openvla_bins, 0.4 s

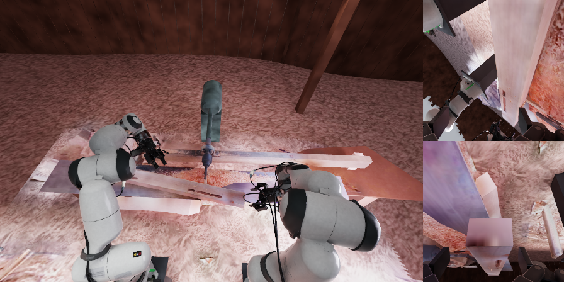R 216 320 1115, -73 29 62, -22 76 -61, 90. L -285 148 1138, 56 83 -3, 25 -13 96, 90. Camera 1150, 1 -63 -77

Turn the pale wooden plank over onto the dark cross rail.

105 139 149 128 128 128 255 128 130 131 125 128 130 255
